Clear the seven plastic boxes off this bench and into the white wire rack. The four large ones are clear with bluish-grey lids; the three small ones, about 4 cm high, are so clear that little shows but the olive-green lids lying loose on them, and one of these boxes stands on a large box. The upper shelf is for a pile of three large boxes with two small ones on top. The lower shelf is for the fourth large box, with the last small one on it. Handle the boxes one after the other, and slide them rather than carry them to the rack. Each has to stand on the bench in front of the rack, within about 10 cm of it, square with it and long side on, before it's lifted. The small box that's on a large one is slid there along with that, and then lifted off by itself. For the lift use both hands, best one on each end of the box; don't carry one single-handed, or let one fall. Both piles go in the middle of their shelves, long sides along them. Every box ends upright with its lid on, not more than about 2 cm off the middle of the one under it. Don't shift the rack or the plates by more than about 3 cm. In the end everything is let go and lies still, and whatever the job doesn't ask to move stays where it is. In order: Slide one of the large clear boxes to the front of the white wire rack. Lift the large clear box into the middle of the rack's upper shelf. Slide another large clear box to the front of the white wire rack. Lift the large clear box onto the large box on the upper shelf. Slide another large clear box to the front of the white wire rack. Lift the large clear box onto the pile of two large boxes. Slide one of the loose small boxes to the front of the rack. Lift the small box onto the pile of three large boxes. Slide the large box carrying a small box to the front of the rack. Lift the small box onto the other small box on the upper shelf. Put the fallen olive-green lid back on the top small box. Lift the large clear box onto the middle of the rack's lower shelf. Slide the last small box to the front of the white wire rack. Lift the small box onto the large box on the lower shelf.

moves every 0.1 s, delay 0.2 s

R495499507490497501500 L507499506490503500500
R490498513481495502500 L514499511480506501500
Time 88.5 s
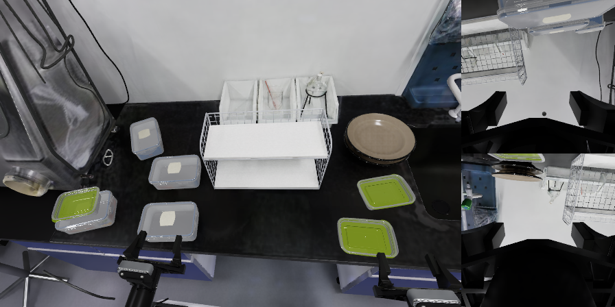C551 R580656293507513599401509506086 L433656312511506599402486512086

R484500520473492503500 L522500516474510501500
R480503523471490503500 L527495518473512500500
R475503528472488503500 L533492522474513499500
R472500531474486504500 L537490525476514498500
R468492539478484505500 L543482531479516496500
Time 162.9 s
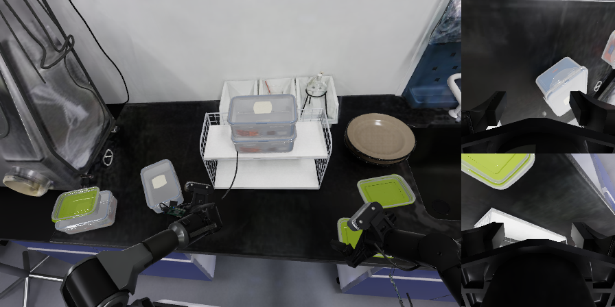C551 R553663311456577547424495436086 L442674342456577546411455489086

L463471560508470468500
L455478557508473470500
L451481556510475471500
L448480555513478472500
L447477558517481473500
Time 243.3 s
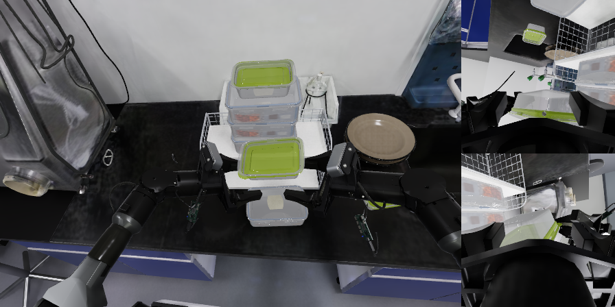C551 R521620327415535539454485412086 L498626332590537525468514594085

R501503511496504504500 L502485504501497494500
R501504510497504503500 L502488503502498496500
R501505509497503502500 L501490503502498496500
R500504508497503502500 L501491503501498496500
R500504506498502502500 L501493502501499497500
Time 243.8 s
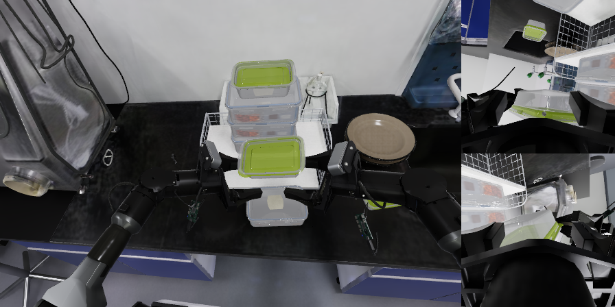C551 R521619329415534540453483413086 L498623333591533526467515593085

R500502505 L501495502
R500502504 L501496502
R500502503 L501497501
R499502502 L500498501
R499501501
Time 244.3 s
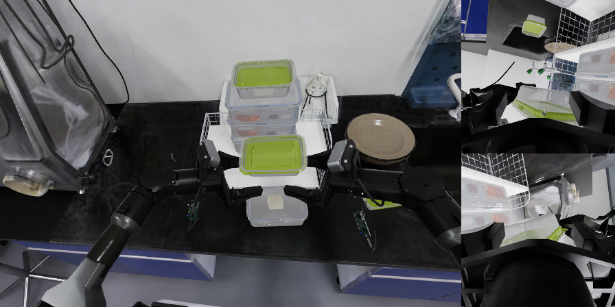C551 R522620330415533541452481414086 L499622333591532527467515593085

R499501501
hold
hold
hold
hold
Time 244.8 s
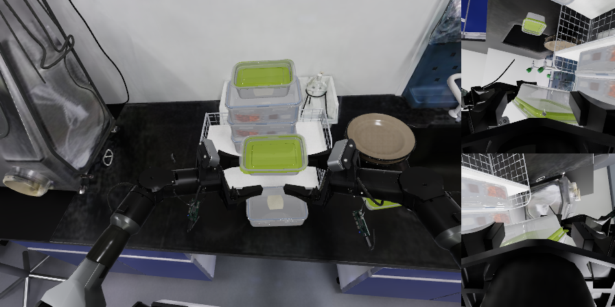C551 R522620330415533541451481415086 L499621333591531527467515593085

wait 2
R500484500500500504500 L500484501500499497500
R500467500500501508500 L500468501499499493500
R500453500501501511500 L499455501499499490500
R501446499501500512500 L499451500498500489500
R502444498501500512500 L499452499497500489500
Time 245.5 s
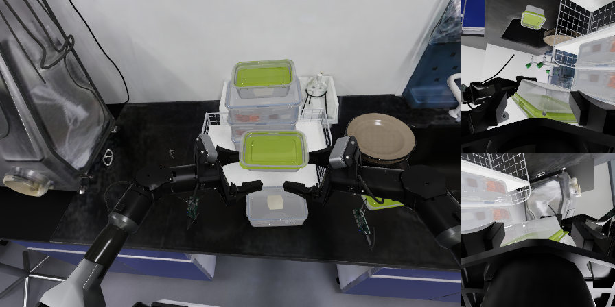C551 R521614331414528542452478415086 L498613334592525529467516593085

R503443499501501513500 L499454499496500490500
R504443500501501513500 L499457501495500490500
R504443501501502513500 L499459503494499490500
R505443501501502513500 L499461506494499490500
R506443502501503513500 L499463509493498491500
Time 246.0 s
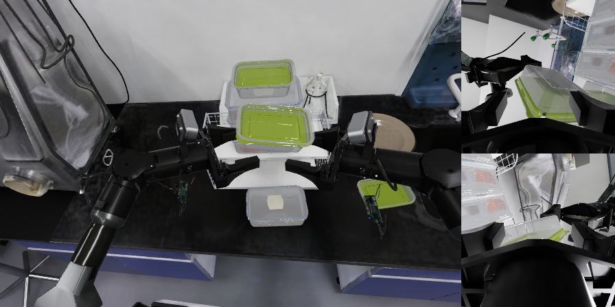C551 R522592331410512542456471415086 L498587332596507528471519594085

R506442506501503514500 L498465516493498491500
R506443510501503513500 L498465522492497491500
R503453521502504511500 L498474534493496493500
R501463530502506508500 L499483544493495495500
R499477538501508505500 L500498553494494497500
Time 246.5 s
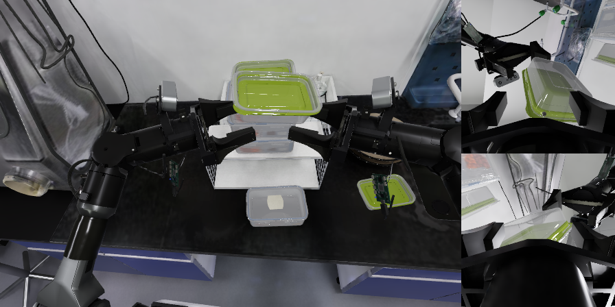C551 R522575334410500543460467415086 L497570333596497527474522594085

R497485540501509504500 L500508557494493498500
R497491541502510502500 L500514559494492499500
R497491541503510502500 L499514560495492500500
R496490540503510502500 L498514561495491500500
R496488538504510502500 L497515562495490500500
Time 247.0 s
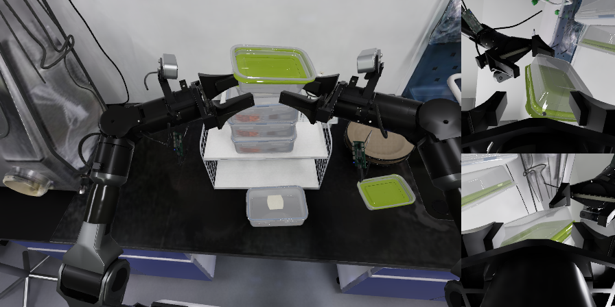C551 R521575354414497551453465419086 L498568350595495531471524593085

R498484521504508502500 L497514547495491500500
R501478503505505501500 L497511531495493499500
R503472491506504501500 L496506520496493499500
R512470493507506502500 L492500516498493499500
R522474502506510502500 L487495515500491499500
